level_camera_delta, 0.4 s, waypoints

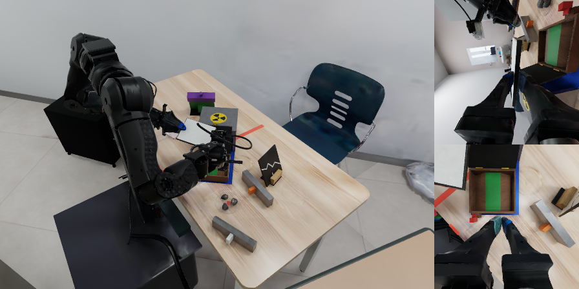R 2 703 657, 6 81 58, 99 0 -10, 0. L -124 646 780, 90 22 -37, -17 97 16, 6. Camera 825, 0 68 73, 100 0 0

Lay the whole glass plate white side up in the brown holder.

R500500500500500500500 L533577470507486524494
